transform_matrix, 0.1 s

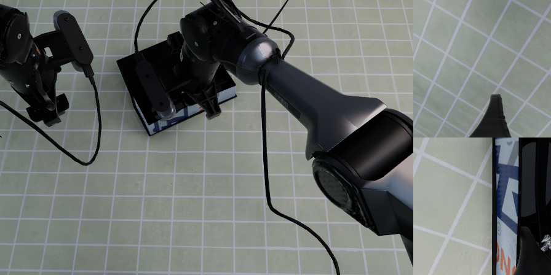R 413 58 36, 19 20 -96, 84 48 27, 27. L 365 263 99, 25 7 -97, -84 -48 -25, 61. Camera -23 -7 707, 46 4 -89, 4 -100 -2
right matrix: -0.515 0.835 0.192 0.413 0.854 0.481 0.197 0.058 0.072 0.266 -0.961 0.036; gripper: 0.027
left matrix: 0.479 -0.842 0.248 0.365 -0.876 -0.476 0.075 0.263 0.055 -0.253 -0.966 0.099; gripper: 0.061

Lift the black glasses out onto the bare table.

right matrix: -0.514 0.836 0.193 0.414 0.855 0.479 0.199 0.061 0.074 0.268 -0.961 0.025
left matrix: 0.501 -0.829 0.248 0.365 -0.862 -0.502 0.064 0.263 0.071 -0.246 -0.967 0.102; gripper: 0.060
